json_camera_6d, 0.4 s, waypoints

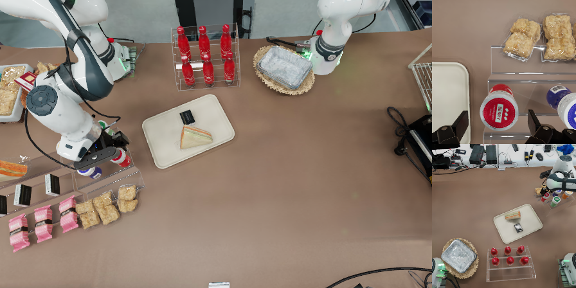R -365 35 827, 5 38 92, -90 41 -12, 80. Camera 949, -4 -38 -92
{"arm": {"position": [-0.365, 0.035, 0.827], "rotation": [0.424, 0.830, -0.362, -0.905, 0.408, -0.123], "gripper": 0.080}}

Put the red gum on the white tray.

{"arm": {"position": [-0.365, 0.045, 0.850], "rotation": [0.423, 0.832, -0.359, -0.905, 0.408, -0.121], "gripper": 0.081}}
